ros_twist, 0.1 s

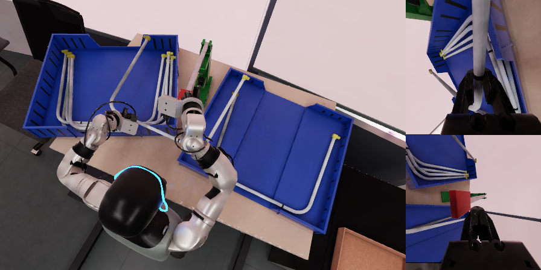R 376 51 361, 72 49 -48, 51 8 85, 0. L 305 277 134, 65 -8 -76, -76 0 -65, 12. Camera 20 -142 964, 38 14 -92, 43 -90 4

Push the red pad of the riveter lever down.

right_twist: {linear: {x: -0.005, y: 0.015, z: -0.011}, angular: {x: 0.00, y: 0.00, z: 0.00}}
right_gripper: {position: 0.000}
left_twist: {linear: {x: -0.130, y: 0.128, z: 0.019}, angular: {x: 0.04, y: 0.01, z: 0.06}}
left_gripper: {position: 0.000}
